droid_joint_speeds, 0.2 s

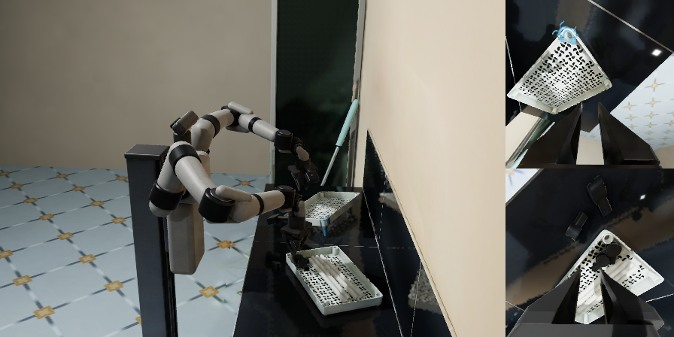R joints -66 48 -70 -118 -21 -1 -79, 423 -50 85, 1 0 -100, 47 88 1, 31. L joints -69 76 -60 -129 -4 70 -80, 424 295 173, 3 13 -99, -89 -44 -8, 25. Torso joints 577. Base. Camera 496 -1553 925, -14 93 -34, 99 15 0

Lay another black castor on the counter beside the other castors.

[0.00, -0.13, -0.01, -0.01, 0.20, 1.37, -0.04, 0.68, 0.00, 0.00, 0.00, 0.00, 0.00, 0.00, 0.00, 0.72, 0.000, 0.000, 0.000, 0.00]
